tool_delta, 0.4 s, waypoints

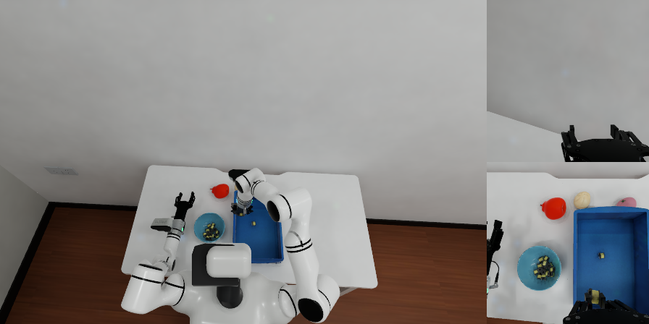R 1 1140 465, -7 100 6, 100 7 3, 16. L -264 1263 610, 15 6 99, 92 -36 -12, 62. Camera 1417, 1 84 54, 100 -1 0

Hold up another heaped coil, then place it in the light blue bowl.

R502498494499501498484
